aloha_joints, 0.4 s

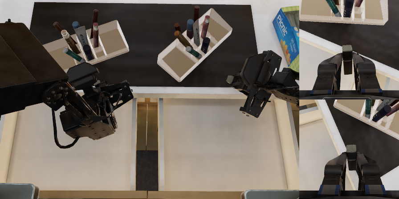R joints -6 30 49 -62 -36 -16, 352 -228 76, 47 45 -75, 87 -37 33, 17. L joints -50 38 42 -70 -46 -1, 332 110 59, 72 16 -68, 36 -92 17, 17. Camera -13 -8 810, 39 -1 -92, 1 -100 2
[-0.866, 0.663, 0.730, -1.219, -0.796, -0.017, 0.26, -0.108, 0.527, 0.861, -1.077, -0.622, -0.279, 0.25]

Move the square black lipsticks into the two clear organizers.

[-0.902, 0.758, 0.554, -1.342, -1.058, 0.221, 0.07, -0.211, 0.658, 0.636, -1.253, -0.862, 0.087, 0.04]
